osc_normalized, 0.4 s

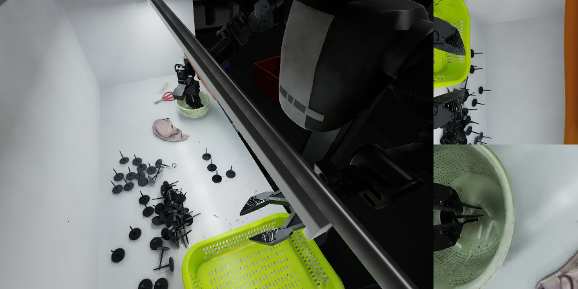R 244 -497 16, -15 -14 -98, 73 -68 -1, 15. L 382 228 207, 95 -16 -27, -17 -99 -1, 56. Camera 531 371 700, -29 -61 -74, -90 43 0

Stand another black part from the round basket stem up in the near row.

[0.004, 0.004, 0.005, -0.004, -0.010, 0.003, 1.00, 0.000, 0.000, 0.000, 0.000, 0.000, 0.000, -0.21]
